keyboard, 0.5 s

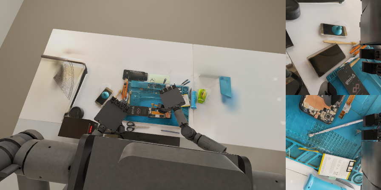R 169 1000 239, 24 95 -21, -46 -8 -89, 72, tips -106 -35 153, -140 -108 147, -121 -131 149, -52 -80 42, -35 -101 41. L -152 885 144, -25 96 10, -10 -13 99, 76, tips -107 43 150, -142 125 146, -117 143 148, -47 84 40, -29 104 40. Camera 1035, 0 96 30, 100 0 0

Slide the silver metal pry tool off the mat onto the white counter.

R> d10 s12 x2 L> x1
